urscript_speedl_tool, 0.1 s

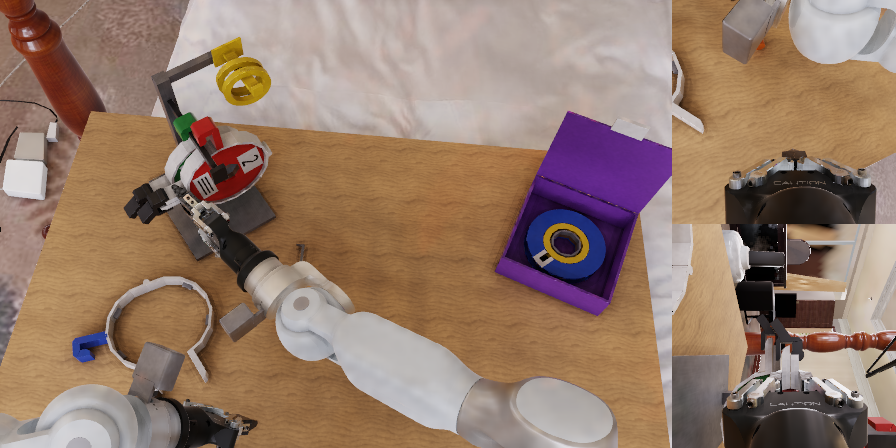R -239 854 514, -70 2 71, -2 -100 0, 20. L -113 921 187, 45 87 21, 85 -35 -40, 0. Camera 1076, 0 88 48, 100 0 0

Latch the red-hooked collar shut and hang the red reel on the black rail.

speedl(in_tool([0.028, -0.009, 0.001, 0.00, -0.01, 0.03]), a=5) # right
rq_move(255) # right
speedl(in_tool([0.000, 0.000, 0.000, 0.00, 0.00, 0.00]), a=5) # left
rq_move(255) # left
